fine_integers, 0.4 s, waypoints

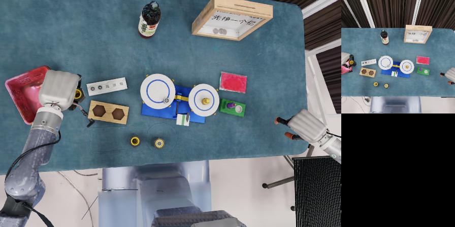R 324 -376 150, -18 18 -97, 72 70 0, 50, tips -15 89 130, -26 137 140, -29 76 89, -43 78 74, -58 79 61. L 446 343 147, -7 -36 -93, 98 -20 0, 40, tips 7 92 124, 26 125 144, 23 80 76, 40 82 68, 57 81 60. Camera 350 246 894, 5 -25 -97, -3 -97 25
32408,-37560,15021,-11244,-26701,-1467,4989,-1523,8947,12983,-2631,13684,13985,-2933,7581,8950,-4275,7754,7353,-5777,7874,6117,44645,34268,14706,22241,18121,-4269,3980,678,9151,12437,2598,12542,14414,2341,8041,7642,3989,8159,6834,5669,8066,6014

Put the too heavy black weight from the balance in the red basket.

32410,-37561,15023,-11234,-26717,-1469,5305,-1507,9012,12925,-2632,13660,13984,-2933,7581,8949,-4275,7754,7353,-5777,7874,6116,44061,43304,11759,21435,18888,-4145,0,679,9144,12444,2598,12536,14413,2341,8041,7642,3989,8159,6833,5669,8066,6014
